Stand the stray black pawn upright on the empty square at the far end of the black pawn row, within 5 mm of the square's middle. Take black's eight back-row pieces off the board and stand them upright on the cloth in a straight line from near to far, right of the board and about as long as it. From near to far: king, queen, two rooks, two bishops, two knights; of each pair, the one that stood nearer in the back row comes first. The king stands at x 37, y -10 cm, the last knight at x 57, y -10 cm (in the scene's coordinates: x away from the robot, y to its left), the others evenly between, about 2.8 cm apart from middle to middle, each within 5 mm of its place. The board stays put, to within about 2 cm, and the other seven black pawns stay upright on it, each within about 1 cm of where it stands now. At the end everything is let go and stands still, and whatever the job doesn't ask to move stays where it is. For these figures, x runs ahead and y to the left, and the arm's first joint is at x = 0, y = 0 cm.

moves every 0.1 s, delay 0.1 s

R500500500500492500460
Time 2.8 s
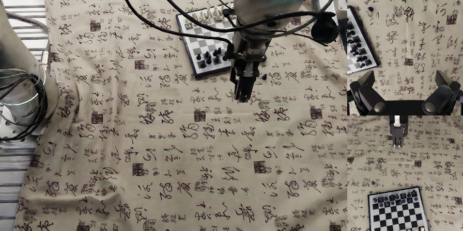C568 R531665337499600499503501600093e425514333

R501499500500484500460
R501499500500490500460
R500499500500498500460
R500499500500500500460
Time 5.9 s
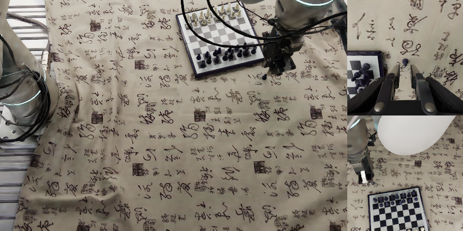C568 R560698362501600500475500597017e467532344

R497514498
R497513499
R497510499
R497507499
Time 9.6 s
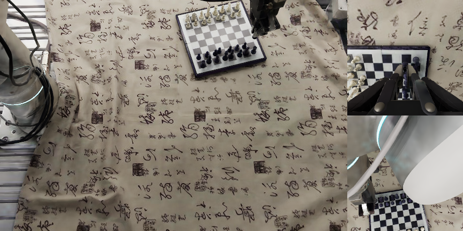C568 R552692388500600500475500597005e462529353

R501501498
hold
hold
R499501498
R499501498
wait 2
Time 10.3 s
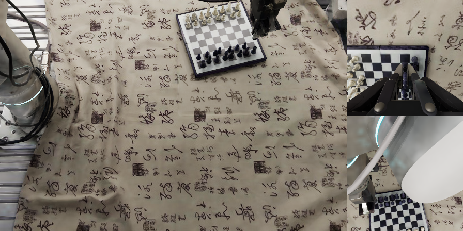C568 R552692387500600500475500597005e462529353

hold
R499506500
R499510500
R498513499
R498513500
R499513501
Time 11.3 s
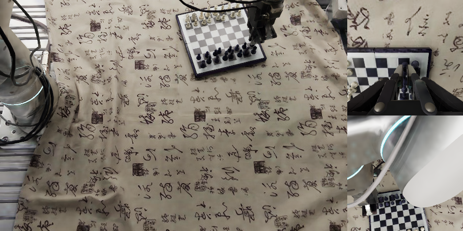C568 R552700386500600500476500597005e466532354

R500502502
R500502502
hold
hold
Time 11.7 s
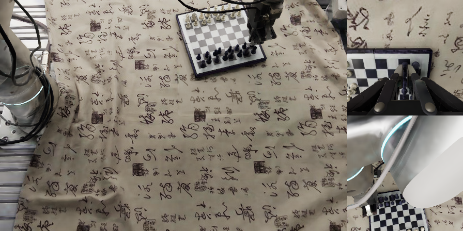C568 R552700386500600500476500597005e466533355

R500500501500499499514
R500500501500500499512
R499500501500500500512
hold
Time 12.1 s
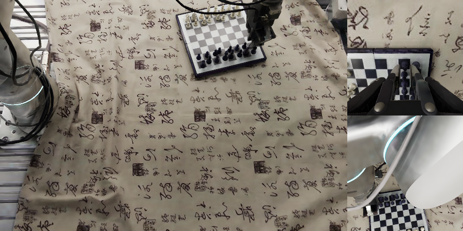C568 R552701386500600500475500597016e466533355

R502496501
R503493501
R504489502
R505486502
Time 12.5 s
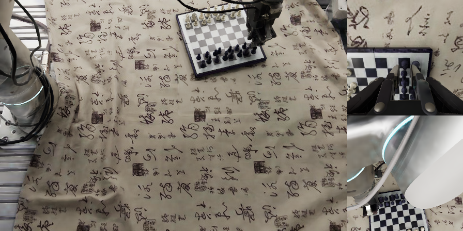C568 R552700386500600500475500597017e465532354

R501482501
R497480498
R497486499
R498495499
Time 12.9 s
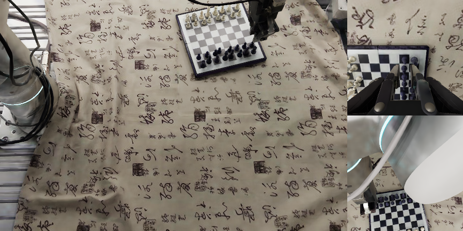C568 R552693386500600500475500597017e462530353

R498500499
R498501499
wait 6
R488498495e492495497
R463496482e474483490
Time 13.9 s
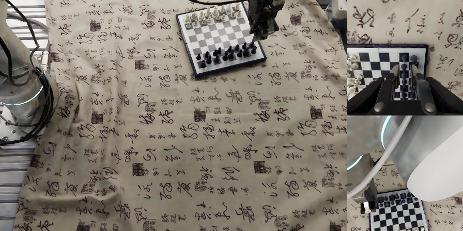C568 R551693386500600500475500597017e460528352

R441495470e459476484
R443497469e462479485
R466500481e479489491
R489500493
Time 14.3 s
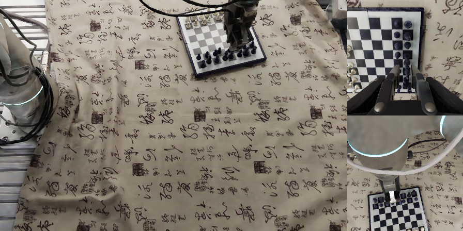C568 R534691377500600500475500597017e450522348

hold
R502499501
R502499501
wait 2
R500504500
R500508500
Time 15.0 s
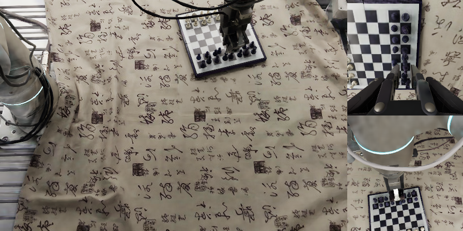C568 R533691377501600500475500597017e449522347

R497513499
R496515498
R497515498
R497514498
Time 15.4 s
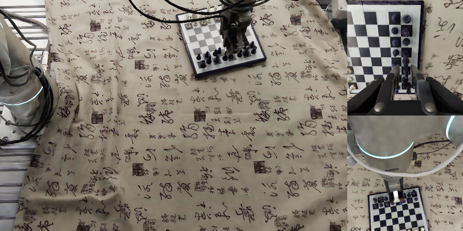C568 R533695377501600501475500597017e451523348

R497510498
R497507498
R499506499
R499505499
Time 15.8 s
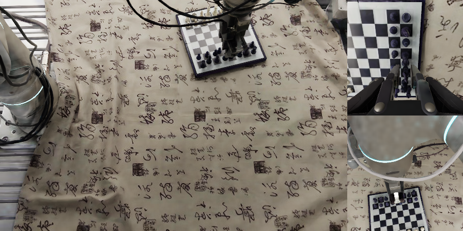C568 R533698377501600500475500597017e453524349

R498504498
R499502499500500500482
R498502499500500501482
R498501499500500501482
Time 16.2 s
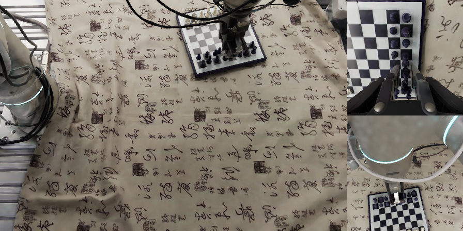C568 R533698377501600501475500597014e454524349

R499501499499500500490
R499501499500500500490
R498500500500500501490
R500498499
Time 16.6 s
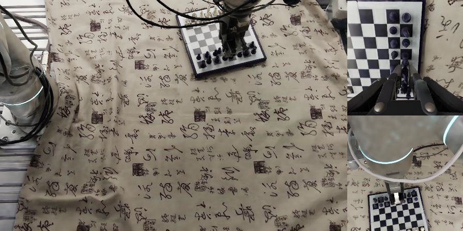C568 R533698377501600500475500597010e454524349

R502496500
R504491501
R505486502
R505481499
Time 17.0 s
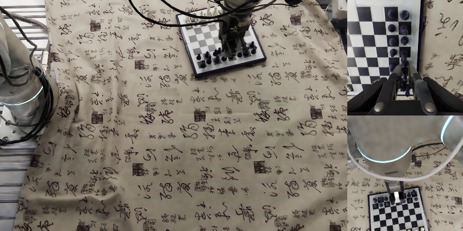C568 R532697376499600500475500597010e453524349

R504478495
R504485496
R505492499
R502497501
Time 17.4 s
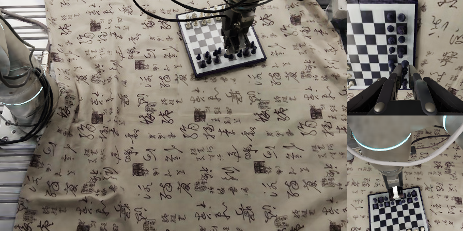C568 R533692375500600500475500597010e449522347

R501498501
R501498501
R501498501
R501498501
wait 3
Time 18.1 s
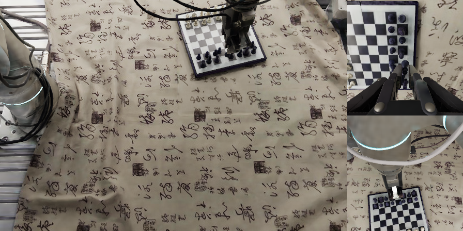C568 R533691375500600500475500597010e448521346

hold
R497502484e497498495
R485508444e491495482
R464516398e482492469
R436522369499503501490e473490462
R447516412499504502490e480493476
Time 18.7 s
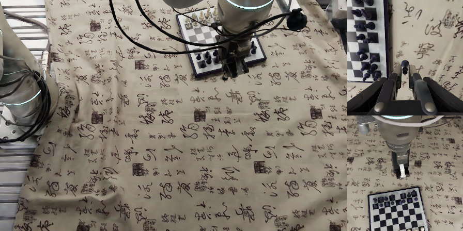C568 R528693351502600501471500596010e445520339

R437515423499505503490e478494479
R437511430e475494480
R436511439500504502490e477495484
R461508472500503502490e489497493
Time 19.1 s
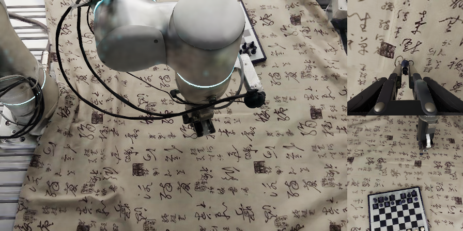C568 R507698320501600500474500596010e436517330

R488502493
hold
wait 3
R500503500
R501505501
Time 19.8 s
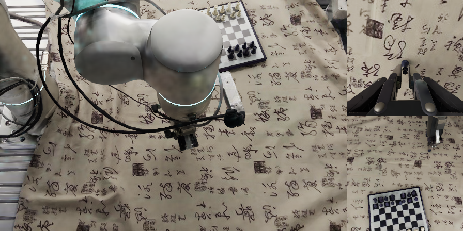C568 R501699316500600500475500597010e434517329

R499507500
R497507500
R497505500
R498503500
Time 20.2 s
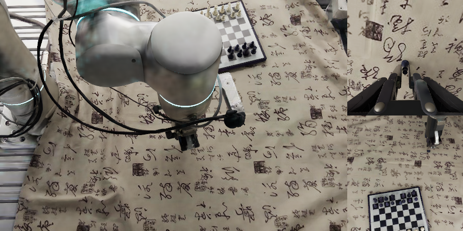C568 R501701316501600500475500597010e436517329

R499502500
hold
R499502500500500500514
R499502500500500500507
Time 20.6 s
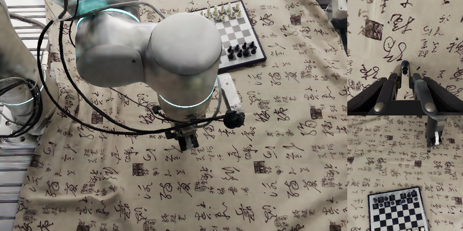C568 R501701316501600500475500597010e437517329

R498502500500500501507
hold
R502497499
R504493499
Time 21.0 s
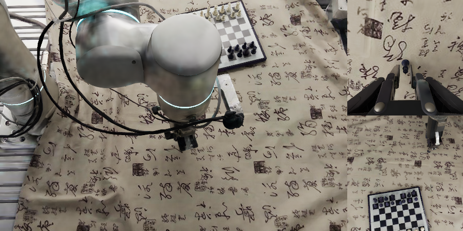C568 R500702316500600500475500597017e437517329

R505489499
R506486500
R506482500
R506479500
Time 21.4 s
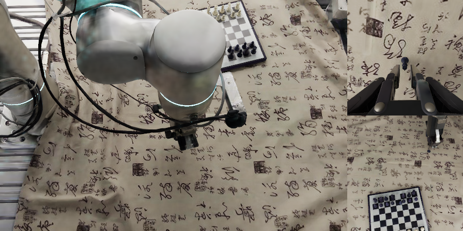C568 R500699316499600500475499597017e433516329

R507485500
R506492500
R502498500
hold
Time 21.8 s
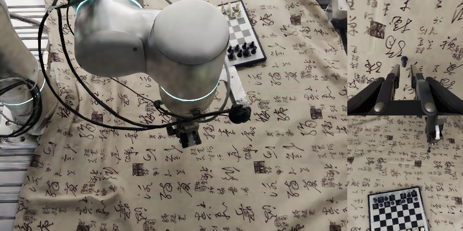C568 R502694316500600500475500597017e428515330

hold
R512498510e505501502
R540497538e521504507
R571496578e541509517
R586495616500496499500e554515530
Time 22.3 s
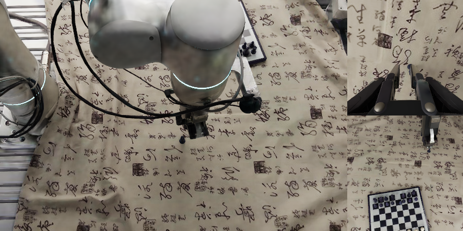C568 R510694325499600500479500598017e433516331

R558496584500495498500e536511523
R548498591501495498500e532512529
R537501596e532514535
R532500591500495499500e527513533
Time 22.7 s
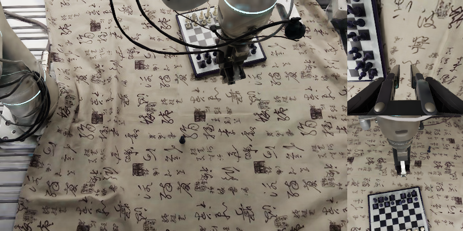C568 R531693360499600500479500598017e446520341

R516498548500496499500e512507518
R504501513
hold
hold
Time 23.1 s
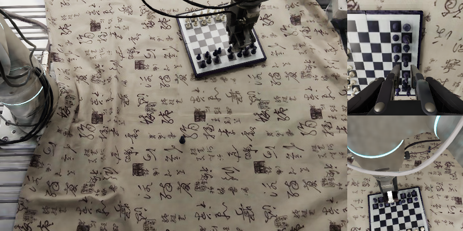C568 R537692378500600500475500597017e452523348

hold
hold
R500504500
R499507499
R499510499
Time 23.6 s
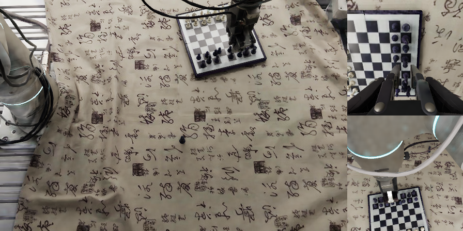C568 R537693378500600500475500597017e453523348

R498511499
R498512499
R498511499
R498509499
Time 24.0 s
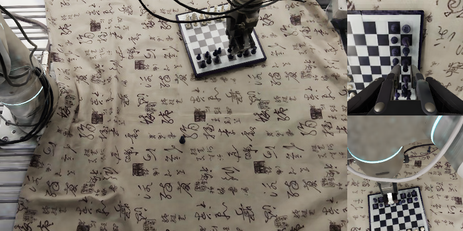C568 R537697378501600500475500597017e455525349

R498507499
R499504499
R499503499
R499501499500500500483
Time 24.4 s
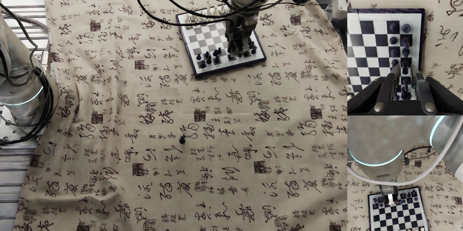C568 R537699378500600500475500597017e456526350

R499501499500500500483
R499500500500500500483
R499500500500500500490
R499499500500500500490
